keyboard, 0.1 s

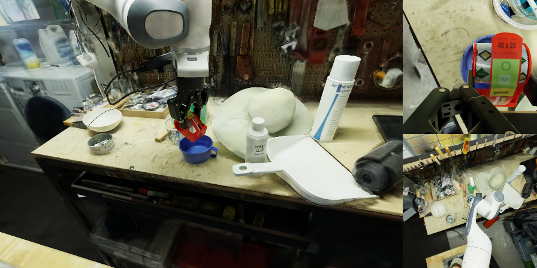R -55 297 518, -11 99 10, 64 -1 76, 56. Camera 425, -4 55 83, 100 8 0

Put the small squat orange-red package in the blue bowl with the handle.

> d1 x40
